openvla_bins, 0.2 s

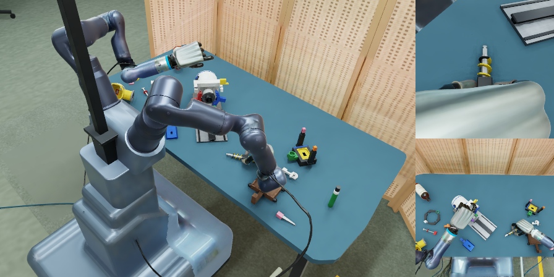R 152 79 1341, -68 34 65, 27 -71 65, 23, tips -10 93 117, -27 113 147, -30 77 98, -43 78 81, -58 81 72. L -5 -309 1344, 65 12 75, 74 -29 -60, 42, tips -2 88 123, 15 121 149, 17 78 90, 32 83 76, 51 85 69. Camera 994, 1 -72 -69

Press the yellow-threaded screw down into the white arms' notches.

128 128 128 128 128 128 0 128 128 128 128 128 128 128 128 128 128 128 128 128 128 128 136 125 125 136 128 132 108 128 128 128 128 128 128 128 128 128 128 128 128 128 128 128
